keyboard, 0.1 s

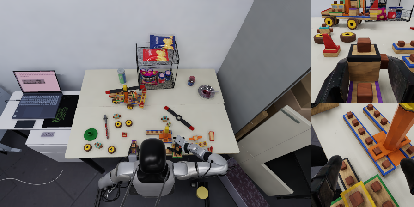R 133 1081 363, -72 57 40, 48 0 87, 70. L -122 1121 350, -2 -2 100, 100 -1 2, 42. Camera 1169, 1 85 53, 100 -2 0

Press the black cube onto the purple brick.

L> d1 f1 s1 z14
